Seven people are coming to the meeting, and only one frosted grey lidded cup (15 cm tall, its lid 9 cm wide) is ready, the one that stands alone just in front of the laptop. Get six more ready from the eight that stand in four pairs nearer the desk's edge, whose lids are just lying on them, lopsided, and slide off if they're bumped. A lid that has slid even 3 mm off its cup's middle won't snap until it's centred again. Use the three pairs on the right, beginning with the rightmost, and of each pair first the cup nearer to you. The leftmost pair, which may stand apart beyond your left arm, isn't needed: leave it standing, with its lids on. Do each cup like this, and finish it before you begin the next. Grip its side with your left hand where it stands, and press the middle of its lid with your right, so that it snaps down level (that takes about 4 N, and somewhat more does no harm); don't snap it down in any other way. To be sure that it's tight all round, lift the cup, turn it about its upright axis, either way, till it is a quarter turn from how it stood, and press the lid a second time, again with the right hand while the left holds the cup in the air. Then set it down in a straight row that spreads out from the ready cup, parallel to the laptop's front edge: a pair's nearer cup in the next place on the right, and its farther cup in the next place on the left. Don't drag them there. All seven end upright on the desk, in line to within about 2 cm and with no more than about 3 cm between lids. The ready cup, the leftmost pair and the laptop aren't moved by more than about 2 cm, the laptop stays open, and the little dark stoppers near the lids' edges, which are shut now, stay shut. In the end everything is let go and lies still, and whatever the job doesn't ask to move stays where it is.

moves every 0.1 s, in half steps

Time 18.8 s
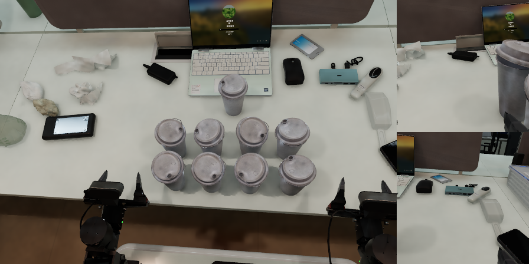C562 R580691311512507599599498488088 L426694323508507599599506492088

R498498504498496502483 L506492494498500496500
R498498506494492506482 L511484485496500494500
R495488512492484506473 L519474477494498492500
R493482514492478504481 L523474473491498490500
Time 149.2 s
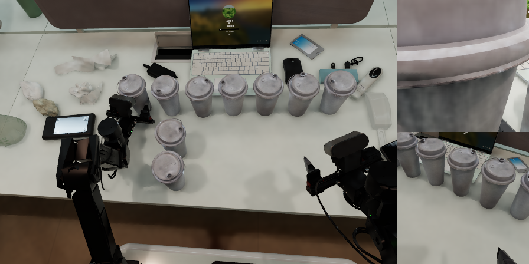C562 R553672323467544584593501537087 L424716398528507596596499472069

L498506500
L498506500
L498506500
L498506498
L498506498
L498506500
L498506500
L498504498
L498504498
L498506500
L498504500
L500504500
L500504500
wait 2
L498502500500500500514
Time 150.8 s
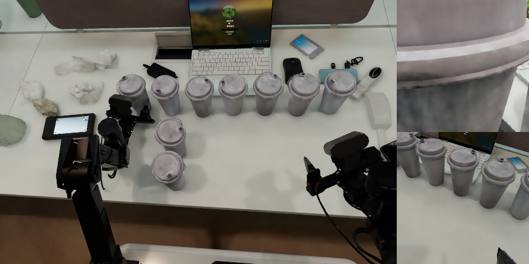C562 R553672323467544584593501537087 L424716398528508596596499472070

L498502498500500500507
L500500498502500500517
L512458505516506501511
L510452495518506501508
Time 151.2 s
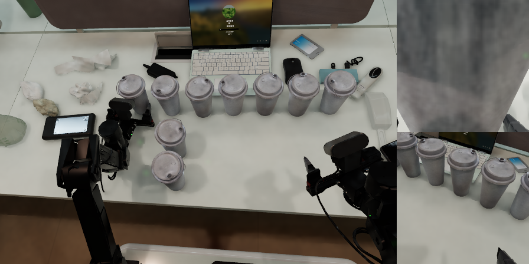C562 R553672323467544584593501537087 L422721397525513596597497475087

L505462480512506501500
L496474458508504502500
L489480444506502502500
L485466441508502502500
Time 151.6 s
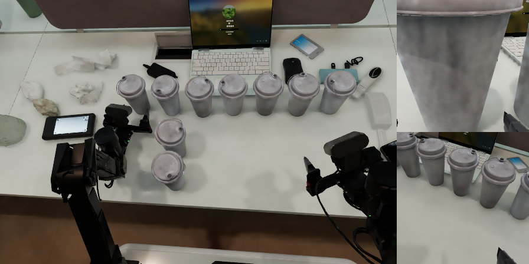C562 R553672323467544584593501537087 L421718389526512596597497475087

L487452445508504502500
L489442450508504502500
L491442452506504502500
L494452460
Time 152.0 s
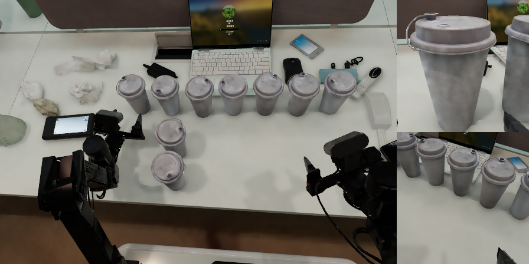C562 R553672323467544584593501537087 L418709380526509596597497474087

L496460468
L501478482
L504490494
L504498498
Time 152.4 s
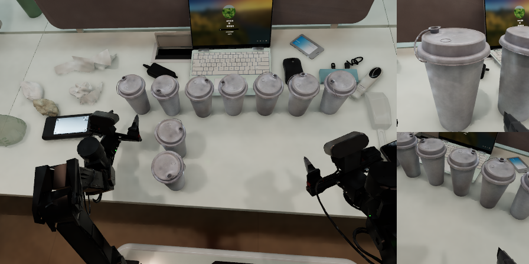C562 R553672323467544584593501537087 L417705377526509596596497474087

L502496498
L502496498
L502496498
L502494500
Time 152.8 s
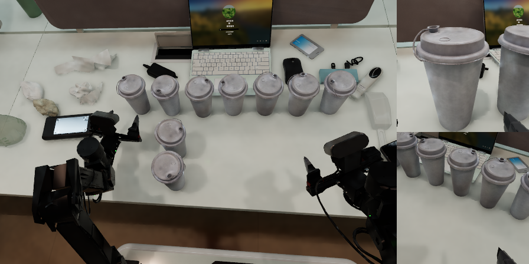C562 R553672323467544584593501537087 L418705377527510596596498473087

L502494500
L502496500
hold
hold
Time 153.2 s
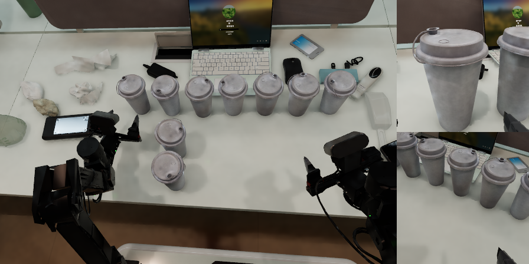C562 R553672323467544584593501537087 L418705377527509596596498473087

hold
hold
hold
hold
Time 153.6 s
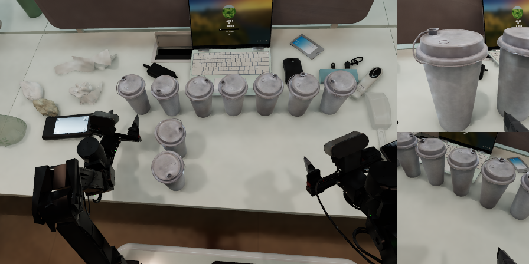C562 R553672323467544584593501537087 L418705377527509596596498473087

hold
hold
hold
hold
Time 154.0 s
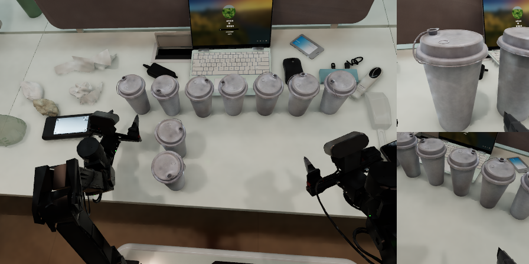C562 R553672323467544584593501537087 L418705377527509596596498473087

hold
hold
hold
hold
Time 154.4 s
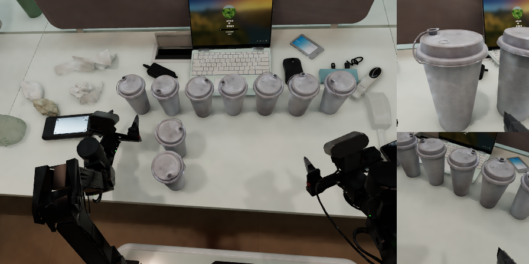C562 R553672323467544584593501537087 L418705377527509596596498473087

done
